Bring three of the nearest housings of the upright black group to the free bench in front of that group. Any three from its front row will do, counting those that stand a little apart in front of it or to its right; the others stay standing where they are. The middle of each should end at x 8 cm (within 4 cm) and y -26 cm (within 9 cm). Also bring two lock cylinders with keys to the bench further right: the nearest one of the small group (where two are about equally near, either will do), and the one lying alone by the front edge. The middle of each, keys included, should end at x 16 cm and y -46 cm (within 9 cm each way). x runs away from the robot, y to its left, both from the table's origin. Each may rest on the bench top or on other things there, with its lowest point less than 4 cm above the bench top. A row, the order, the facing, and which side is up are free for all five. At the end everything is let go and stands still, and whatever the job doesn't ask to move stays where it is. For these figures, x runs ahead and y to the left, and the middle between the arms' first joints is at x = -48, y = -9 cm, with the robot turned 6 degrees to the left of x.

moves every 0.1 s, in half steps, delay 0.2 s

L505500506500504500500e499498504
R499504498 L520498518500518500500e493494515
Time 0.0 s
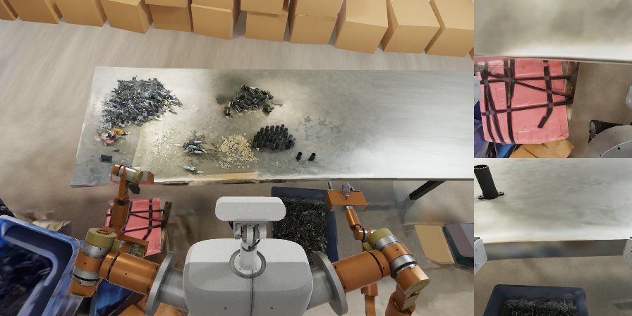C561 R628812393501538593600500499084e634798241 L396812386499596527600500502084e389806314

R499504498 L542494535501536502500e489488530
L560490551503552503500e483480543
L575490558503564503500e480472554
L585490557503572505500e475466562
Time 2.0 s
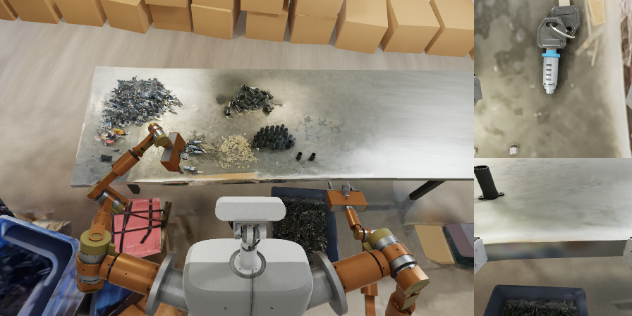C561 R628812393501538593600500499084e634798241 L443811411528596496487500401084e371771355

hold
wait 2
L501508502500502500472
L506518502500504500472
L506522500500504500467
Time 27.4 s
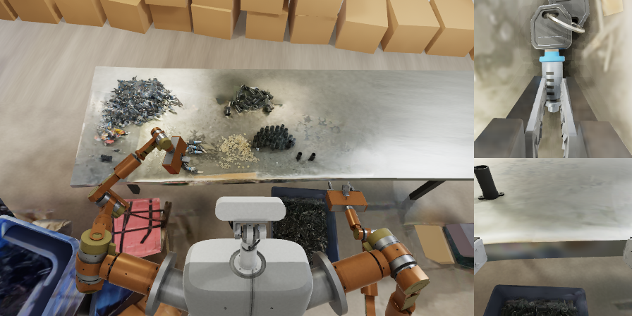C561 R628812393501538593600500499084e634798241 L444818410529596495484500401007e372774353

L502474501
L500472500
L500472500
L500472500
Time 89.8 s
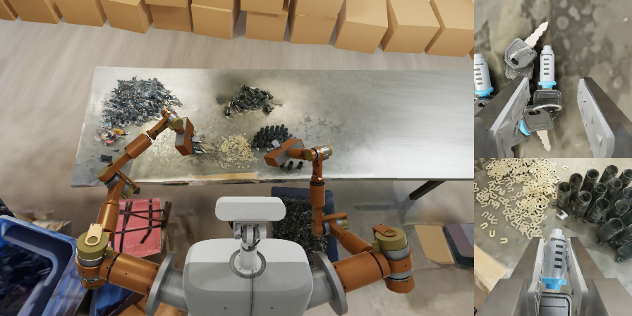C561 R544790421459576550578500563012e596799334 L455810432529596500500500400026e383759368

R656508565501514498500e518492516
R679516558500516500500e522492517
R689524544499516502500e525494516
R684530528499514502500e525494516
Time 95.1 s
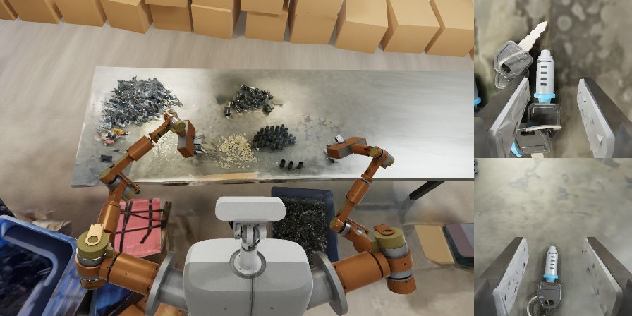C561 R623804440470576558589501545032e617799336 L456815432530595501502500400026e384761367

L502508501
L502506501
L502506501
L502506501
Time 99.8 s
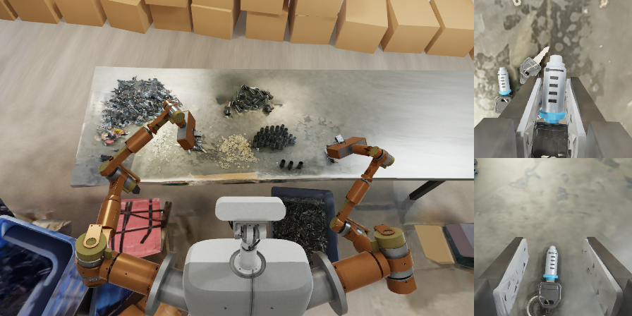C561 R623804440470576558590501545032e617799336 L458796432529596500503499400012e385754372

hold
hold
hold
hold
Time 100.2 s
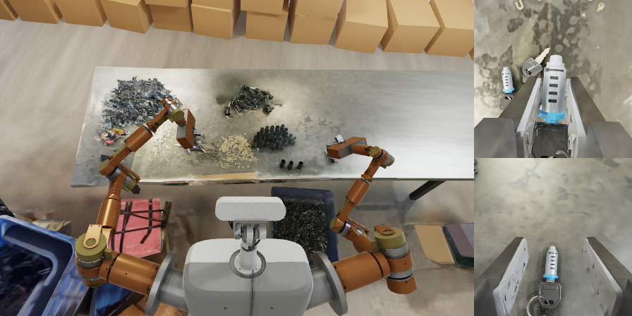C561 R623804440470576558590501545032e617799336 L458794432529596500503500400012e385753372

hold
hold
hold
hold
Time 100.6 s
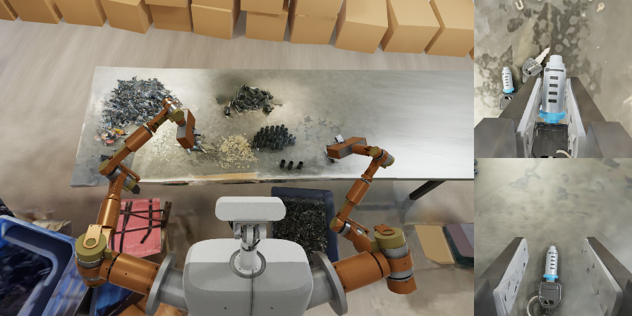C561 R623804440470576558590501545032e617799336 L458794432529596500503500400012e385753372

hold
hold
hold
hold
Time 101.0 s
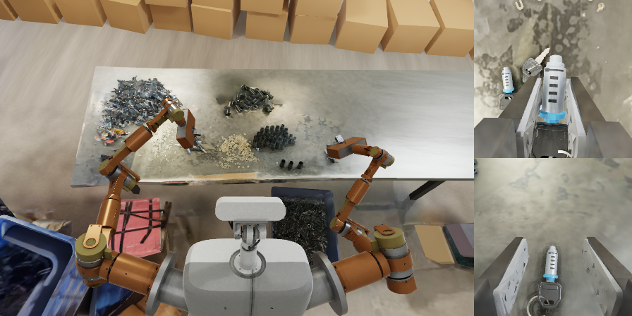C561 R623804440470576558590501545032e617799336 L458794432529596500503500400012e385753372

hold
hold
hold
hold
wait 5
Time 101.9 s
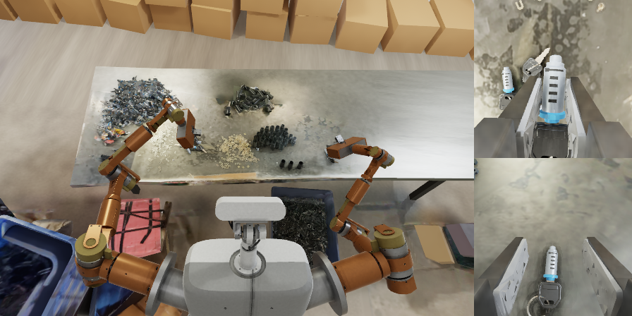C561 R623804440470576558590501545032e617799336 L458794432529596500503500400012e385753372

hold
hold
hold
hold
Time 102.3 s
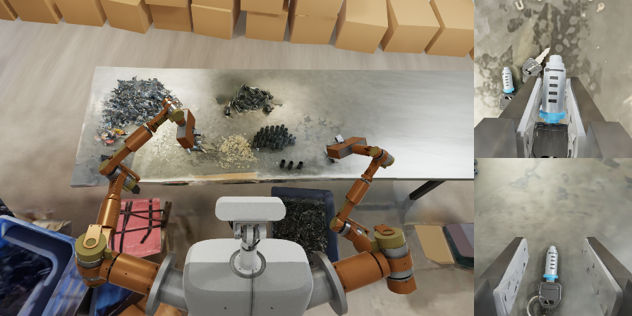C561 R623804440470576558590501545032e617799336 L458794432529596500503500400012e385753372

hold
hold
hold
hold
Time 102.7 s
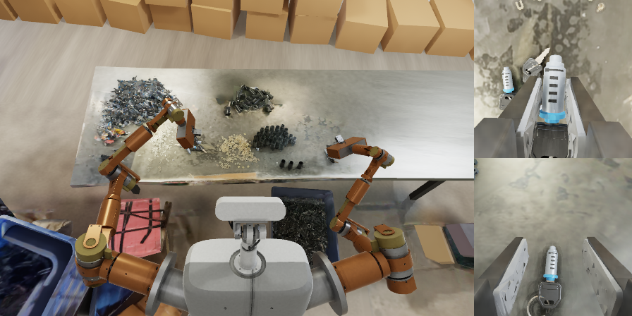C561 R623804440470576558590501545032e617799336 L458794432529596500503500400012e385753372

hold
hold
hold
hold
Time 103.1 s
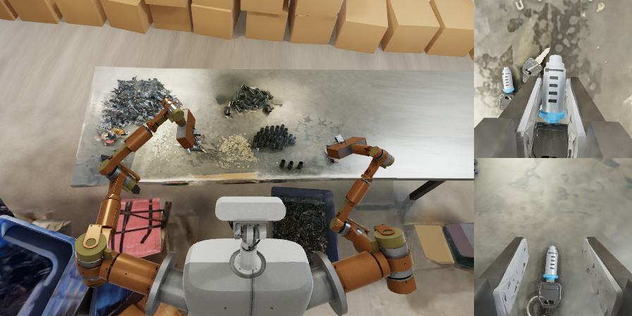C561 R623804440470576558590501545032e617799336 L458794432529596500503500400012e386752373

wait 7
L528504498501508498500e515498505
L602516487502524494500e560492516
L684526470504542493500e613480528
L742528451509556492500e657464528
L768524436513562491500e683452517
L758516427517560493500e687444502
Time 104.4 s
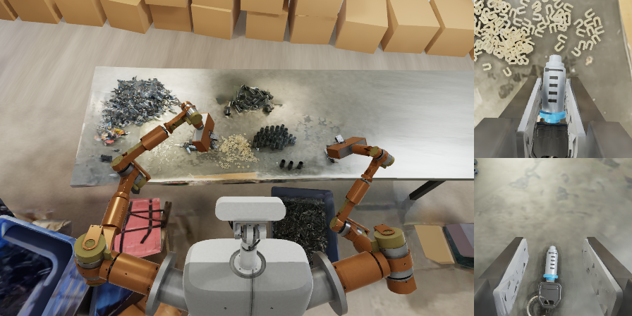C561 R623804440470576558590501545032e617799336 L478798429532595497486501401012e397751375

L724508429522552496500e669444486
L668502440521540498500e632454477
L601498463513526498500e579472482
L537498488505510497500e529488492
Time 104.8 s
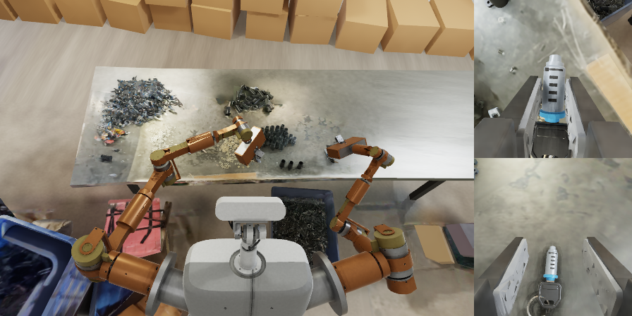C561 R623804440470576558590501545032e617799336 L535802413534594494443516419012e436739376

L507500498
hold
hold
hold
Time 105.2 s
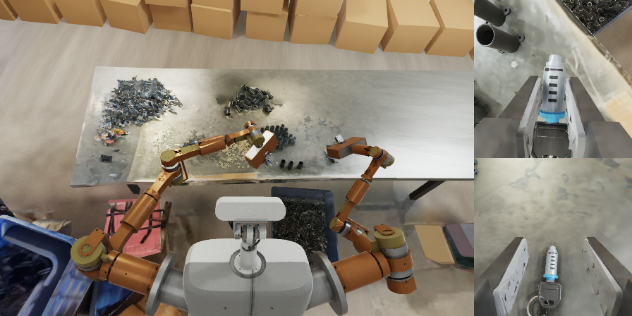C561 R623804440470576558590501545032e617799336 L543802411535594496437520425012e444736374

hold
hold
hold
L500512500
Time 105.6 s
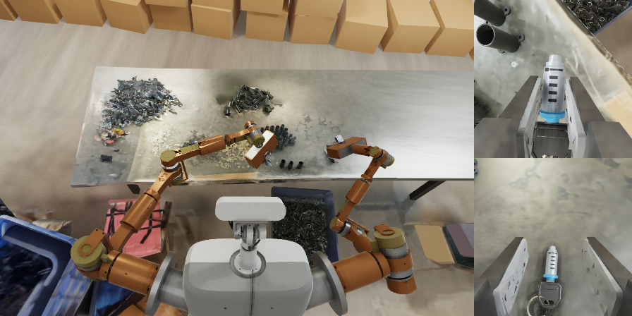C561 R623804440470576558590501545032e617799336 L543802411535594496437520425012e444736374

L500524500
L501528498
L501522498
L500522500
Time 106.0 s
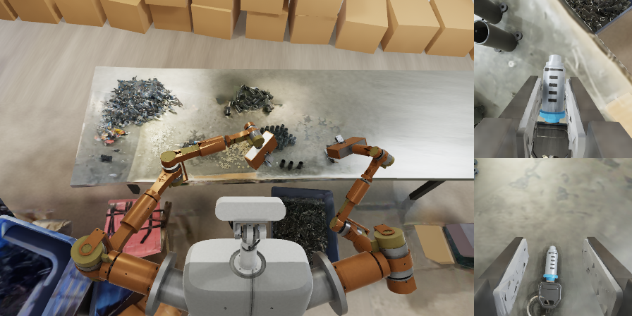C561 R623804440470576558590501545032e617799336 L543805411535594496437520425012e444737374

L499526502
L500528500
L501522498
L501522498
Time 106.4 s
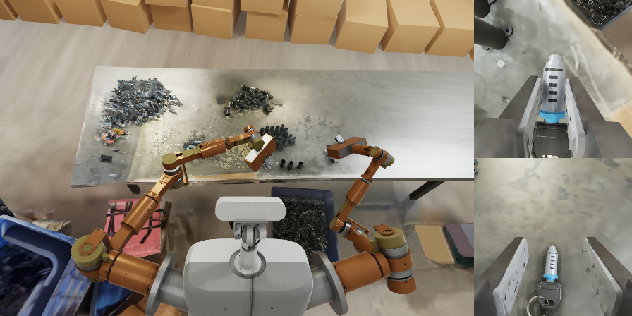C561 R623804440470576558590501545032e617799336 L543810411535594496437520425012e445740373

L500526500e505502497
L500530500e505502497
L499520502
L500514500
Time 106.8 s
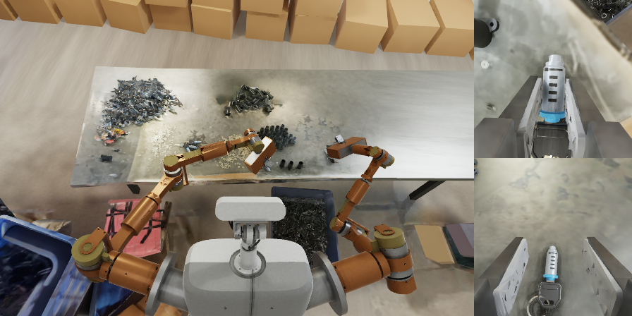C561 R623804440470576558590501545032e617799336 L544815411535594496437520425012e446742372

L500512500
L500510500
L500506500
L498504499500500500515
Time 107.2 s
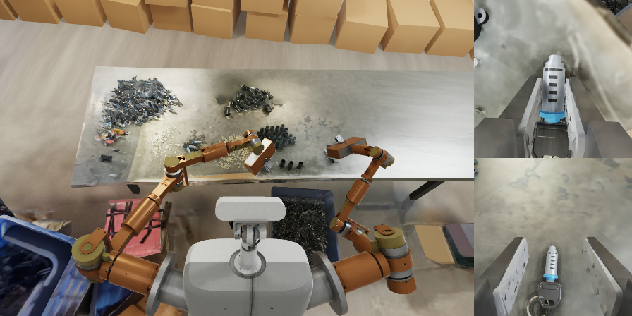C561 R623804440470576558590501545032e617799336 L543818411535594496437520425012e446742371

L500502500500500500515
L500500500500500500505
hold
hold
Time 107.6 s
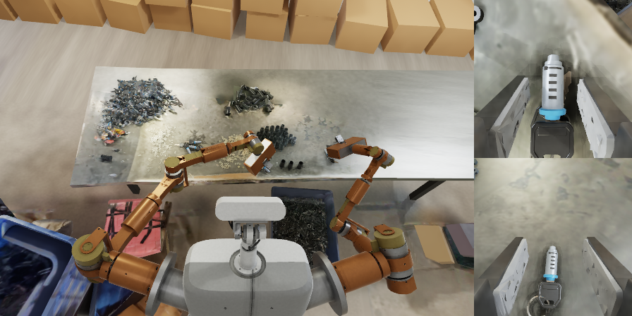C561 R623804440470576558590501545032e617799336 L543819411535594496437520425026e447743371

hold
L500488500
L500476500
L500484500
L499482502
L500474500
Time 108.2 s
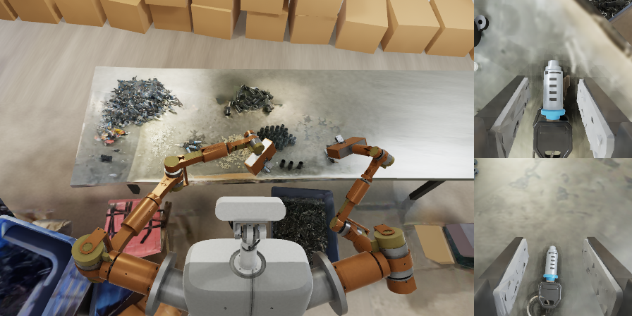C561 R623804440470576558590501545032e617799336 L544817411535594496437520425026e446742371

L500482500e498480508
L499482502500500500524e498478508
L499474502500500500524
L500474500500500500506
